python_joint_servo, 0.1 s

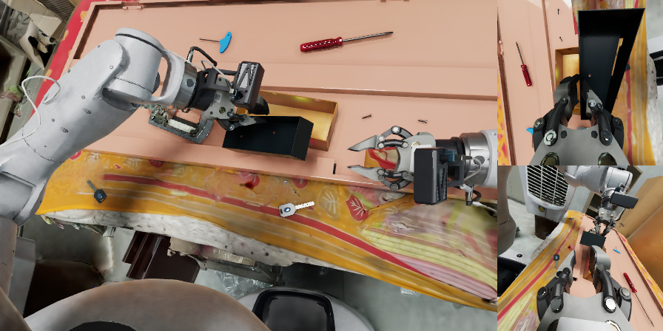R joints -48 -15 37 -94 -84 -44 -66, 346 -193 209, 0 100 1, 91 0 42, 24. L joints 11 -59 -20 -89 27 -50 -47, 443 -23 177, 1 -66 -75, -96 21 -20, 3. Camera 148 -198 732, 32 31 -90, 11 -95 -29
right.servo_j([-0.845, -0.270, 0.640, -1.643, -1.462, -0.776, -1.151])
right.gripper.move(0.024)
left.servo_j([0.188, -1.033, -0.355, -1.547, 0.464, -0.869, -0.827])
left.gripper.move(0.003)

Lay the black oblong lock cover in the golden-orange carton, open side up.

right.servo_j([-0.802, -0.258, 0.588, -1.646, -1.451, -0.768, -1.148])
left.servo_j([-0.010, -1.243, -0.203, -1.340, 0.248, -0.831, -1.148])
left.gripper.move(0.000)
